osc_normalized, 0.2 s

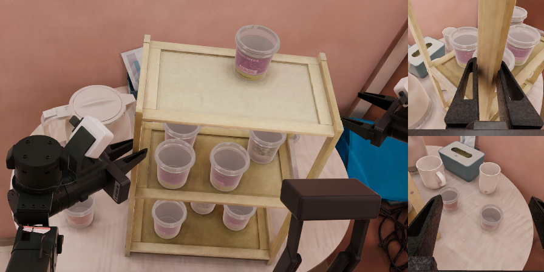R 397 -272 269, 71 66 -23, 69 -72 3, 88. L 255 169 329, 60 -79 -13, -80 -60 -1, 20. Camera -250 218 954, 64 -19 -75, -14 -98 13

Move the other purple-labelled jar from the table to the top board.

[0.035, -0.033, -0.131, -0.004, 0.025, 0.010, -0.77, 0.000, 0.000, 0.000, 0.000, 0.000, 0.000, 0.77]
